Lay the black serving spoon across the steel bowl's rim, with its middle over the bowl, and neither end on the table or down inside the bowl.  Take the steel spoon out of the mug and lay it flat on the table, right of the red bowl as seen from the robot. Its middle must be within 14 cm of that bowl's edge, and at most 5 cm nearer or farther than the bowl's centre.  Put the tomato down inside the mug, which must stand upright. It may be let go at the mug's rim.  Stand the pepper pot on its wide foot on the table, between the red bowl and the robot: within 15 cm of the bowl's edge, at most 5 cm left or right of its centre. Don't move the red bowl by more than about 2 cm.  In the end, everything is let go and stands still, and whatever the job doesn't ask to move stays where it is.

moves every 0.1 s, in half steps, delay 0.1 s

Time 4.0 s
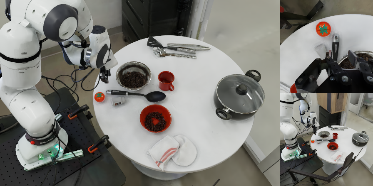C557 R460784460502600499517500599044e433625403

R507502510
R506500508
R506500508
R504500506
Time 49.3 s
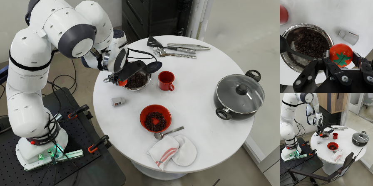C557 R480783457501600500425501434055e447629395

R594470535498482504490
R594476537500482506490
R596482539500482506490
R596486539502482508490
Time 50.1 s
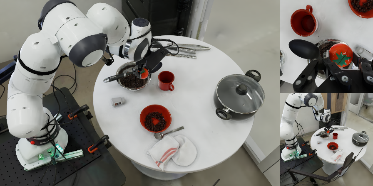C557 R510776464504600499438501421055e456635392

R599510544503480510490
R601516544503480510490e561572515
R599522542504482508490e559574517
R572520532504488508490
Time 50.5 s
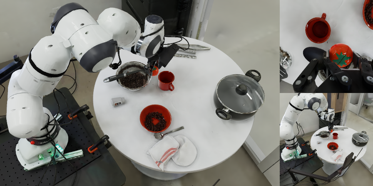C557 R522776468503600498445500417055e462641393

R562528529502488508490
R552530527500488508490
R550530525500488506490
R548528525500490504490
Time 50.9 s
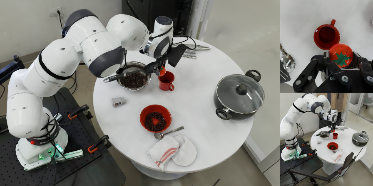C557 R530780470502600499449500414055e467648395

R543526522500490504490
R535520516500492504490
R531516514500492504490
R527514511500494504490
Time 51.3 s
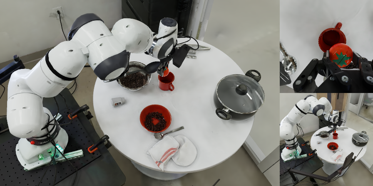C557 R534784472501600500452500412055e470653396

R525514509500494502490
R523516509500494502490
R523516509498494502490
R520512507498494502490
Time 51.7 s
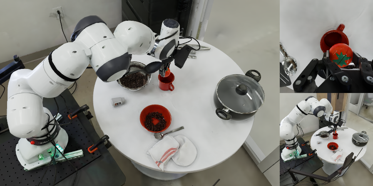C557 R536786473500600500454501411055e472656397

R518508507
R516504505
R514502503
R512500501
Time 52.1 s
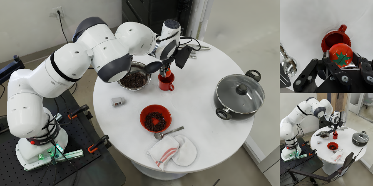C557 R537787474500600500454500411055e472658398

R512500501
R510500501
R506500502
hold
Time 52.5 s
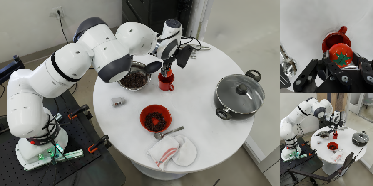C557 R539787474500600499456500410055e473659398

hold
hold
hold
hold
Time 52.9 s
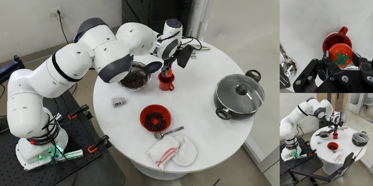C557 R539787474500600499456499410055e473659398

hold
R498508500
R498516500
R498526502
R500532504
R502532506
R504530506
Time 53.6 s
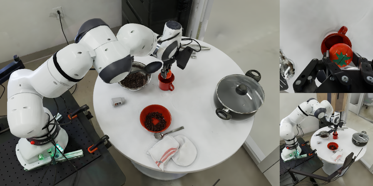C557 R538791473499600498456498410055e473661399

R506526508
R508522508
R509522510506500496490
R509520510506500496490
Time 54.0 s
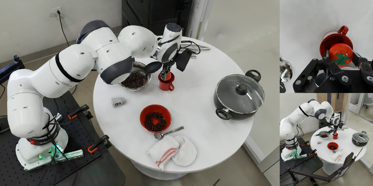C557 R538794473498600498456497410055e474663400

R509516510
R508510508
R508506508
R508504508
